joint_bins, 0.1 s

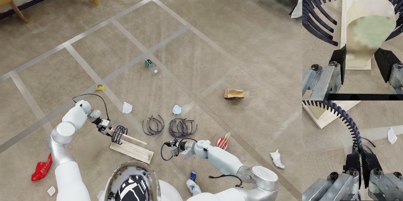R joints -6 25 -69 97 -13 17 -10, 393 -145 199, 26 68 -69, 68 38 63, 4. L joints -14 -60 101 -35 -62 -34 74, 456 232 164, -33 -56 -76, -93 33 16, 38. Camera 57 -30 1510, 45 0 -89, 3 -100 2

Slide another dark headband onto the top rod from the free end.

121 128 135 126 138 133 129 0 128 128 128 128 128 128 128 0
